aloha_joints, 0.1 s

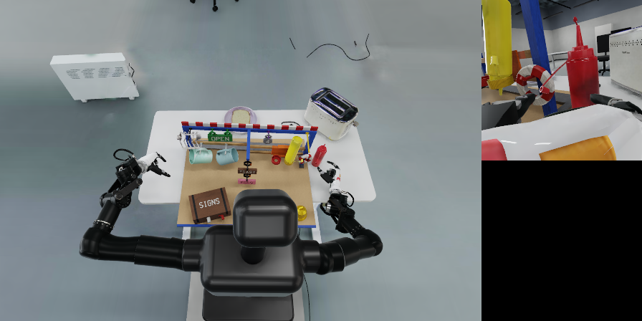R joints 24 -42 35 73 -11 -31 19, 516 -378 108, 82 56 13, 58 -80 -14, 64, tips -46 105 190, -50 192 197, -51 123 149, -71 125 142, -93 128 136. L joints -56 87 -35 -99 43 -29 28, 382 373 270, 4 -73 -68, 85 38 -37, 91, tips -1 110 174, -4 222 177, 17 140 131, 32 150 122, 53 158 115. Camera -172 33 1299, 51 1 -86, 3 -100 0
[-0.986, 1.524, -0.607, -1.725, 0.744, -0.514, 0.486, 0.98, -0.001, 0.110, 0.174, -0.004, 0.222, 0.177, 0.017, 0.140, 0.131, 0.032, 0.150, 0.122, 0.053, 0.158, 0.115, 0.420, -0.725, 0.613, 1.268, -0.186, -0.535, 0.330, 0.68, -0.046, 0.105, 0.190, -0.050, 0.192, 0.197, -0.051, 0.123, 0.149, -0.071, 0.125, 0.142, -0.093, 0.128, 0.136]

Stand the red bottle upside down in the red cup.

[-0.986, 1.524, -0.607, -1.725, 0.744, -0.514, 0.486, 1.00, -0.001, 0.111, 0.174, -0.004, 0.221, 0.177, 0.017, 0.140, 0.131, 0.032, 0.150, 0.122, 0.053, 0.158, 0.115, 0.479, -0.677, 0.573, 1.171, -0.239, -0.557, 0.313, 0.75, -0.046, 0.105, 0.190, -0.050, 0.192, 0.197, -0.051, 0.123, 0.149, -0.071, 0.125, 0.142, -0.093, 0.128, 0.136]
